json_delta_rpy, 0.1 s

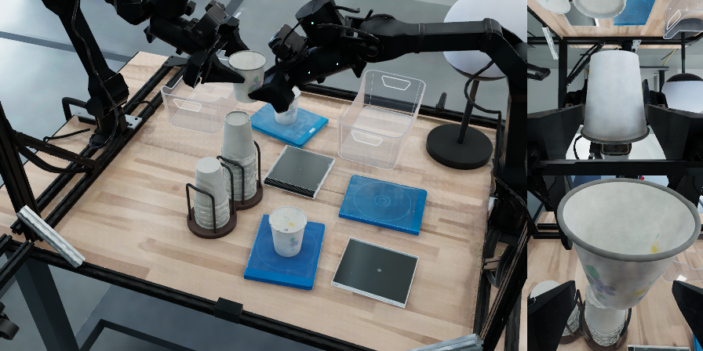R -60 50 288, 1 85 -53, 100 -1 0, 73. L -61 81 316, -1 -94 -35, 100 -1 0, 69. Camera -977 -293 917, 70 26 -66, 34 -94 0

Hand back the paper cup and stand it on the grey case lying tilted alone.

{"right": {"position": {"x": 0.6, "y": 7.2, "z": -1.6}, "grip": 0.85}, "left": {"grip": 0.83}}
